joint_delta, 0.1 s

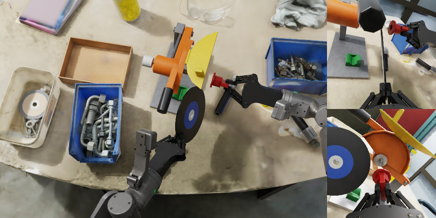R joints 36 35 -39 -47 31 -56 59, 518 -160 179, 31 95 0, 74 -24 63, 10. L joints 16 11 32 -120 -29 25 14, 393 -36 139, 80 -52 -31, -39 -83 40, 3. Camera 118 9 1100, 34 0 -94, 0 -100 0

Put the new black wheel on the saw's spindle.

R500500500500500500500490 L424486558549616478550497
